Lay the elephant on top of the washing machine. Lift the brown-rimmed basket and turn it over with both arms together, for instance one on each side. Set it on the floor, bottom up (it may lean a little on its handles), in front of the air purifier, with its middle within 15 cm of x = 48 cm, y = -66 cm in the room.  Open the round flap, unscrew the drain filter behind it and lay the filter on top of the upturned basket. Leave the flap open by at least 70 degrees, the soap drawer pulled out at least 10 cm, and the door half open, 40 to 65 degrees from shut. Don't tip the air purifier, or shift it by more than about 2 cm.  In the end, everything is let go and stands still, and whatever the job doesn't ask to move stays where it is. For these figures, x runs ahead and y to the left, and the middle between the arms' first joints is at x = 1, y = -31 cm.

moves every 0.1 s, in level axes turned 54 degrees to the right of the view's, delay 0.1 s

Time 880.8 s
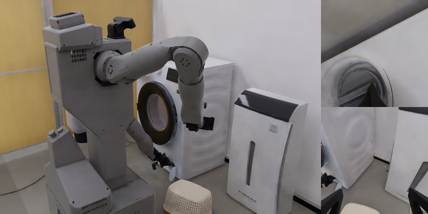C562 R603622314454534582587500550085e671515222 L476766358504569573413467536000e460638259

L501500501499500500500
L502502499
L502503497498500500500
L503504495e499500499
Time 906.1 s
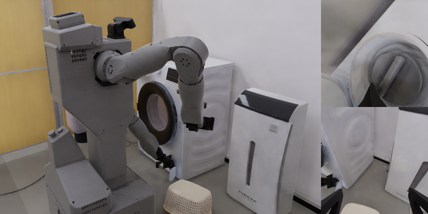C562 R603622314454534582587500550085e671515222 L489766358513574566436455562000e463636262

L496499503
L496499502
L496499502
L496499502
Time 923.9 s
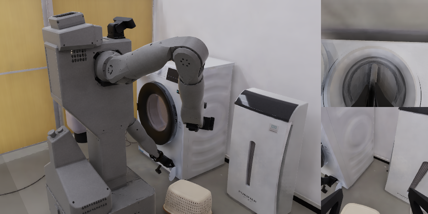C562 R603622314454534582587500550085e671515222 L484765358510570571400506508008e463638258

L500498503
L499498503500500500508
L499498504501500500508
L500498503501500500507
L500497503e499500501
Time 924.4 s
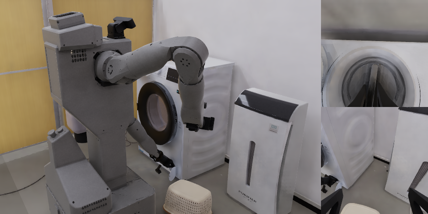C562 R603622314454534582587500550085e671515222 L484766358510570571400506508014e463638258

L501497503
L500498503
L500498503
L500498503
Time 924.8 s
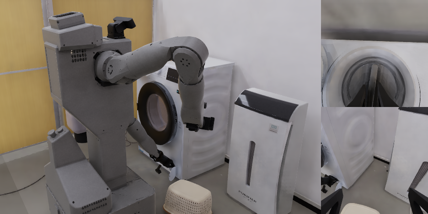C562 R603622314454534582587500550085e671515222 L484766358510570571400506507015e463639258

L499498502
L500498503500499500490
L501498502500500500490
L499499502
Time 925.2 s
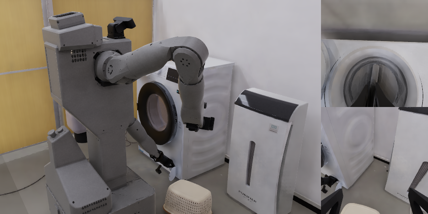C562 R603622314454534582587500550085e671515222 L484765358510570571400506508009e463639258

L499498502
L499498503
L499499502
L499498502
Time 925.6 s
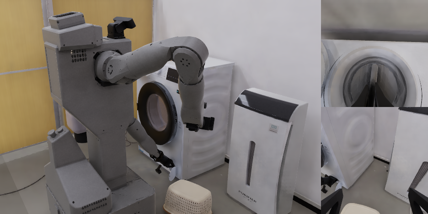C562 R603622314454534582587500550085e671515222 L484765358510570571400506508008e462639258

L499498503
L500498503
L499498502
L499498503
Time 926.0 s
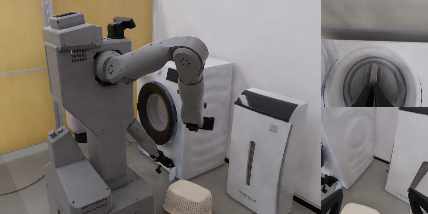C562 R603622314454534582587500550085e671515222 L484765358510570571400506508008e462639258

L499499503
L499499503
L499498503
L499498502
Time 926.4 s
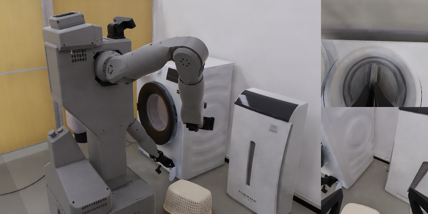C562 R603622314454534582587500550085e671515222 L484766358510570571401506508008e463639258

L500498502
L499498502
L499499503
L500499503
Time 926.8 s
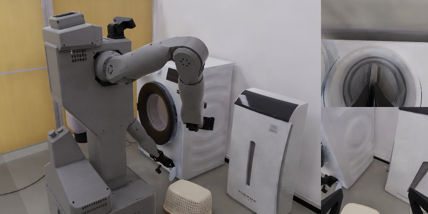C562 R603622314454534582587500550085e671515222 L484765358510570571400506508008e462639258

L499498503
L498498502
L500498502
L499499502
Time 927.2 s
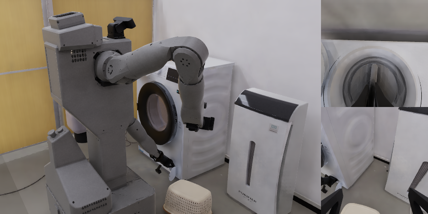C562 R603622314454534582587500550085e671515222 L484765358510570571400506508008e462639258

L500499502
L499498503
L499498503
L498499502
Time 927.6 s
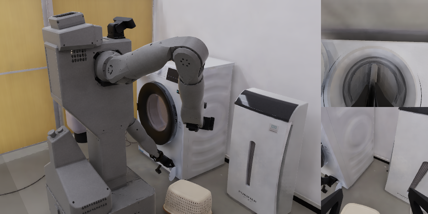C562 R603622314454534582587500550085e671515222 L484765358510570571400506508008e462639258

L499501499
L499503495
L499504493
L498505491
L499506489
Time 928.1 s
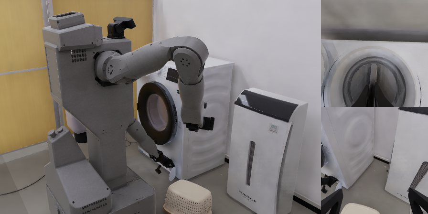C562 R603622314454534582587500550085e671515222 L484765358510569572400506508008e462639258

L499506487
L499505485
L499505484
L498506487
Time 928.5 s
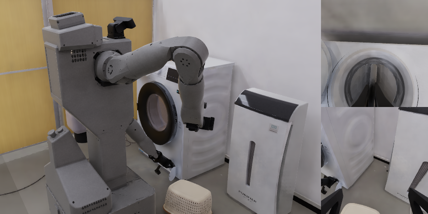C562 R603622314454534582587500550085e671515222 L484765356509569572400506507008e458639256

L498506491
L499506492
L499506492
L499506492
L499504494
L499503496
L499502497
L500502498
hold
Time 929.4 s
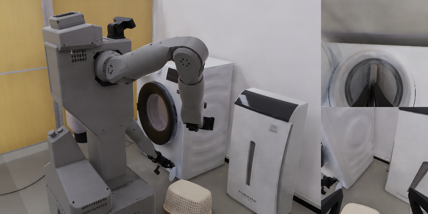C562 R603622314454534582587500550085e671515222 L483766355509569572400506507008e456640255

hold
hold
hold
L500500500500500500511
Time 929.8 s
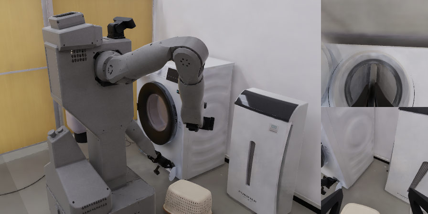C562 R603622314454534582587500550085e671515222 L483766354509569572400506507008e456640255

L500500499500500500511
L500500499500500500508
hold
hold
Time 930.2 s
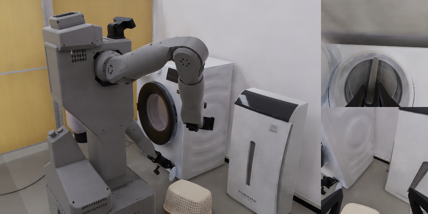C562 R603622314454534582587500550085e671515222 L483766354509569572400506507017e456640255

hold
L500498505
L500497509
L499498510
L502498510
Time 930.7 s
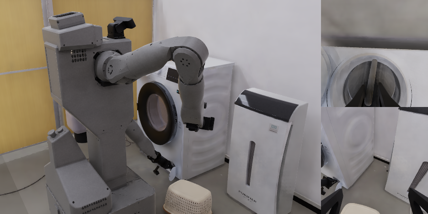C562 R603622314454534582587500550085e671515222 L483767354509569571400506507017e457640256

L504497509501500499488
L503496507501499499488
L501497504
L500498503
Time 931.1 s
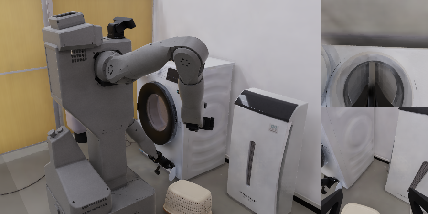C562 R603622314454534582587500550085e671515222 L484767356510570571400506507008e462639257

L500498502
L500498502
L500499502
L500499502
L501499502
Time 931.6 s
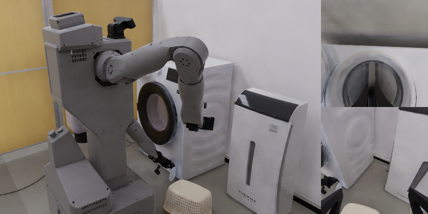C562 R603622314454534582587500550085e671515222 L483767356509569571400506507008e462639257

L501499502
L501499501
L501499501
hold
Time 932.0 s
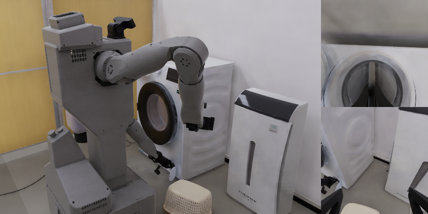C562 R603622314454534582587500550085e671515222 L483767356509569571400506507008e462639257

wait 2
L499501497499501500500
L499503493
L499504489
L499506485
L500504481
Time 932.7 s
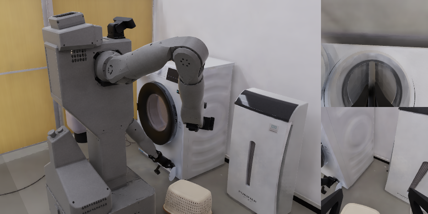C562 R603622314454534582587500550085e671515222 L483766356509570571400507506008e458639256

L500503475
L499502464
L497502455
L498501448499501499500
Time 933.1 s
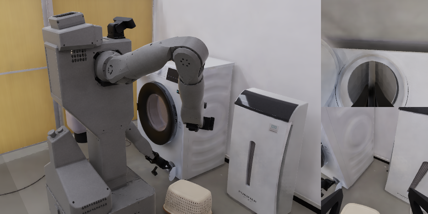C562 R603622314454534582587500550085e671515222 L484765347509569572400507506008e446641251

L494501444
L491486459496494498500
L490483478495493498500
L490470486494489496500
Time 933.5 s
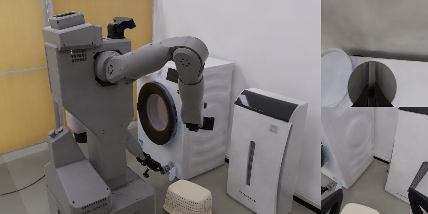C562 R603622314454534582587500550085e671515222 L483763329508571570400509502008e430640241

L492456498492484495500
L501448496489482492500
L516457493486484492500
L531463491485486491500
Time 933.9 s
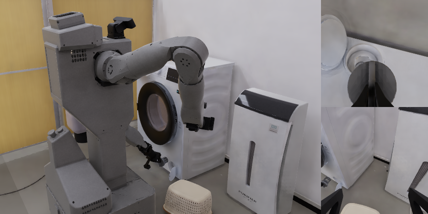C562 R603622314454534582587500550085e671515222 L481745330498579562404516477008e418637239

L552470489484489488500
L565474487484491487500
L570479486483491487500
L573480486482492486500
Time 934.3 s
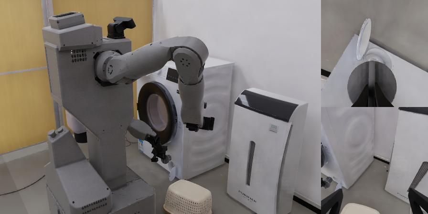C562 R603622314454534582587500550085e671515222 L499732328501590543413522455008e423638241

L569482488482492486500
L565483489482492487500
L560487490482493488500
L556489490482493488500
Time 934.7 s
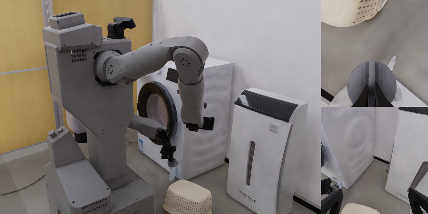C562 R603622314454534582587500550085e671515222 L525725323515597520425524438008e438642244

L553489491482492487500
L551489492482492487500
L549491491481493488500
L548492490481493488500
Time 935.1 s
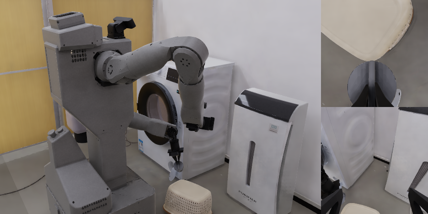C562 R603622314454534582587500550085e671515222 L544720321531595498438518423008e454643246

L547491491481493488500
L546491491481493488500
L546492491481493488500
L546491491482493488500
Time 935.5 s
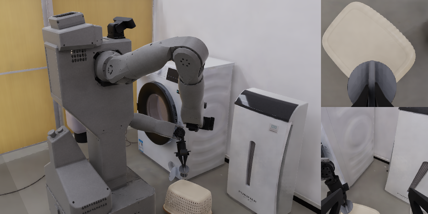C562 R603622314454534582587500550085e671515222 L561716319547585478451505413008e469642249

L539502491485494490500
L533513491488496491500
L518522493493498495500
L507522495497500499500e510492512
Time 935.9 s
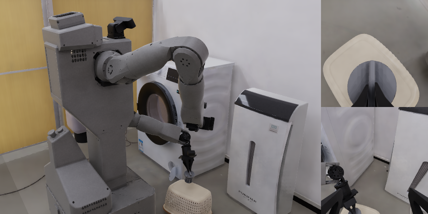C562 R603622314454534582587500550085e671515222 L575718317560573468458494409008e482639252

L500513497e500496509
L498504500
L498500502
hold
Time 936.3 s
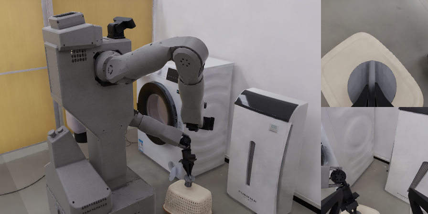C562 R603622314454534582587500550085e671515222 L575723317560573467459492409008e485637255

L501501497
L500501498
hold
L500503501500499498500
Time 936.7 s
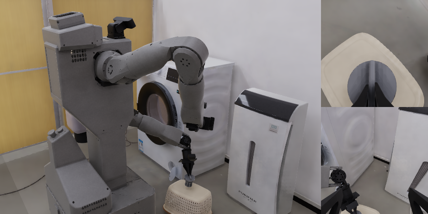C562 R603622314454534582587500550085e671515222 L576722317560573467458493409008e485637255

L501505503499497498500
L500506504498496498500
L501506504499496498500
L503504505499496497500e498498506
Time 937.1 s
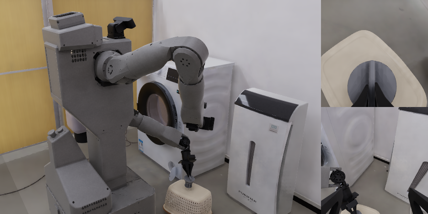C562 R603622314453534582587500550085e671515222 L574725318563571468462493408008e485637256

L503503505499496497500e498497507
L499504508500497499500
L498505509500496499500
L499505505499496499500
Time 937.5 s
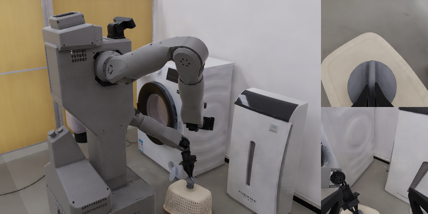C562 R603622314453534582587500550085e671515222 L575727320567568471467493406008e485636257

L502504501
L503504499
L504504499
L502505500e501495508
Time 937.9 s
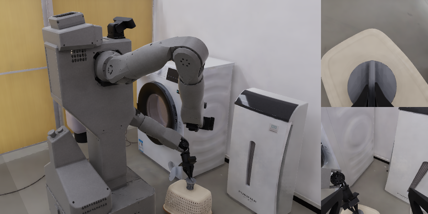C562 R603622314453534582587500550085e671515222 L575729320569567472469492405008e486635258

L500500500
L500500500500500500500
L500500502
L499503499
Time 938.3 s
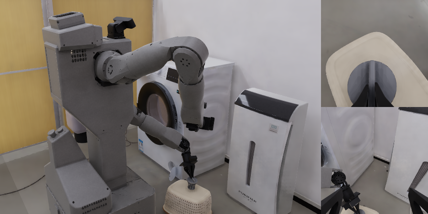C562 R603622314453534582587500550085e671515222 L576728321570566473470493405008e486634260

L501500499500500500528
L502498499500500500528
L499491500500500500519
L496485502
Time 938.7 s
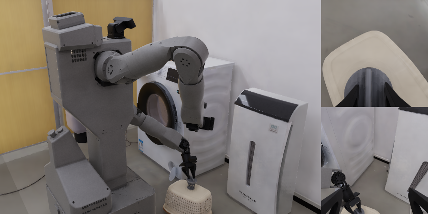C562 R603622314453534582587500550085e671515222 L576728321570566473470493405033e485635260

L489477505
L483472508
L487482505
L493496502
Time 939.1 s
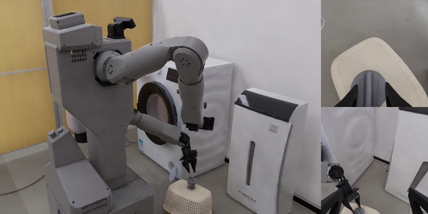C562 R603622314453534582587500550085e671515222 L574718323570566473470494405034e478637257

L497503498
L500502496
L500502498
L499502499
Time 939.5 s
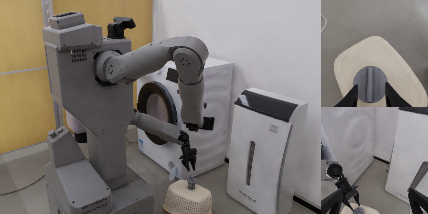C562 R603622314453534582587500550085e671515222 L573718324570566474470494405034e476638257

L500500499
hold
hold
R492501501501498499500 L492486499
R484501503501496499500 L485471500
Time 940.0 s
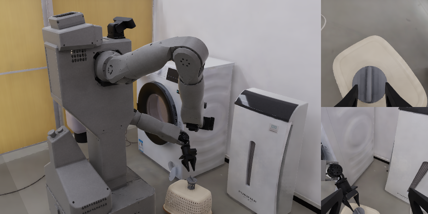C562 R603622314453534581587499550085e671516222 L572717323570566473470493405034e475638256

R474503505502493500500 L466462498502497502505
R468505505502491500500 L451464498504494504505
R479506502501495501500 L459478496503495503500e453509480
R481506502501496500500e505528494 L455491489503493504507e453509473
